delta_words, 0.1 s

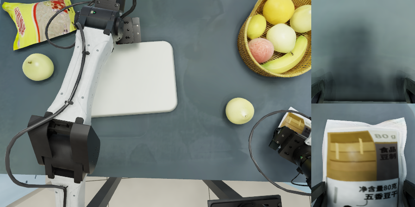R 385 645 -40, 20 91 37, 87 0 -49, 90. L -107 682 271, -5 95 30, 100 3 9, 98. Camera 703, 2 100 9, 100 -2 0

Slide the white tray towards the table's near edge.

R right 0 close 5 L left 2 down 7 near 10 tipnear 1 cw 1 tipright 1 open 1
